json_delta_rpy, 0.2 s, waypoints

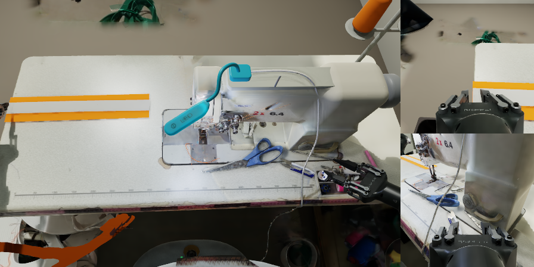R 307 -370 62, 65 58 -49, 67 -75 0, 44. L 533 544 34, 71 4 -70, 7 -100 1, 24. Camera 99 26 756, 41 -6 -91, -5 -100 5

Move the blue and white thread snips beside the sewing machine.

{"right": {"position": {"x": 8.0, "y": 32.4, "z": -31.7}, "rotation": {"roll": 0.4, "pitch": -0.5, "yaw": 2.2}, "grip": 0.43}, "left": {"position": {"x": 0.5, "y": -0.7, "z": 0.7}, "rotation": {"roll": 0.7, "pitch": 0.3, "yaw": -0.2}}}
